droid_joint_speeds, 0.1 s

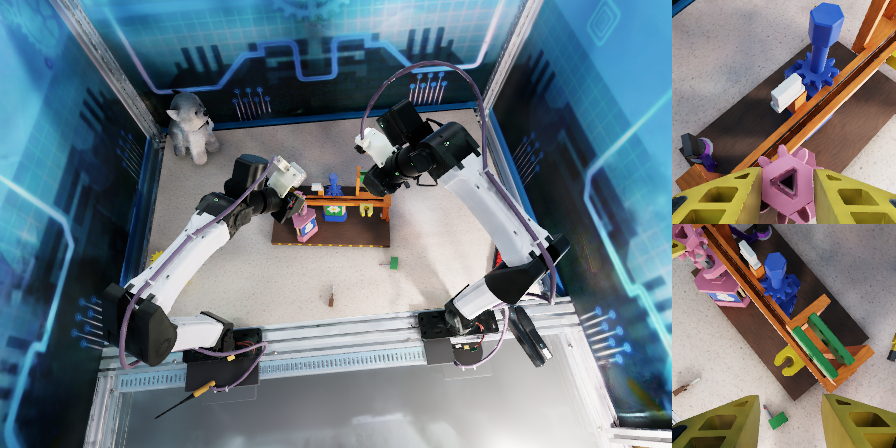R joints 34 86 104 -78 -5 -9, 272 -107 311, 37 35 -86, 71 -71 2, 28. L joints -30 75 62 -31 15 15, 304 83 218, 48 -56 -68, -78 -63 -3, 23. Camera -185 9 982, 46 -2 -89, -9 -100 -2

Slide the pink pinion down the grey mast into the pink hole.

[0.00, 0.00, 0.00, 0.00, 0.00, 0.00, 0.69, 0.00, 0.00, -0.04, 0.04, 0.00, 0.00, 1.00]
